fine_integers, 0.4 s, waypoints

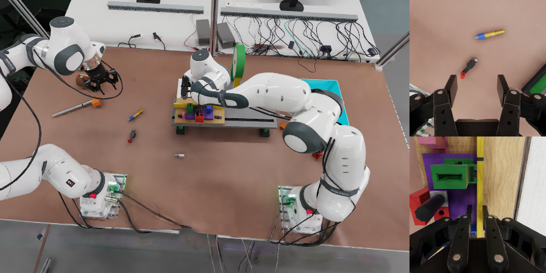R 438 27 176, 0 -2 -100, 100 4 0, 17. L 398 461 321, 0 -1 -100, 58 -81 1, 53. Camera -163 -22 1113, 41 2 -91, 7 -100 1
43844,2732,17643,21690,22601,-201,1664,39784,46083,32147,29848,9564,38,5306

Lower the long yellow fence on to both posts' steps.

44093,2708,19754,21696,22593,-136,1972,39776,46069,32146,29850,9564,34,5266
